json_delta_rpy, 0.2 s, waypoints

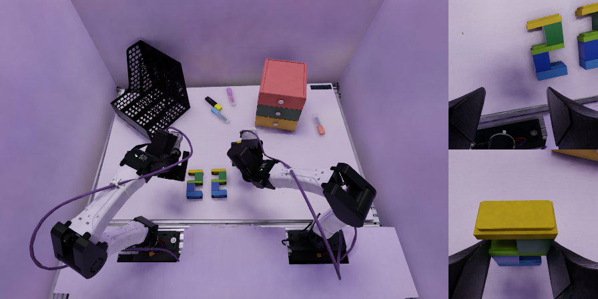R 309 -55 107, 88 4 -46, 5 -100 1, 62. L 207 211 149, 48 -10 -87, -21 -98 0, 74. Camera -185 8 952, 52 2 -86, 0 -100 -2

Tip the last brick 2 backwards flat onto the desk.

{"right": {"position": {"x": -47.4, "y": 1.7, "z": -14.7}, "rotation": {"roll": -0.5, "pitch": 31.8, "yaw": -1.2}, "grip": 0.62}, "left": {"position": {"x": 0.1, "y": 0.3, "z": 0.9}, "rotation": {"roll": -0.1, "pitch": -0.3, "yaw": 0.0}}}
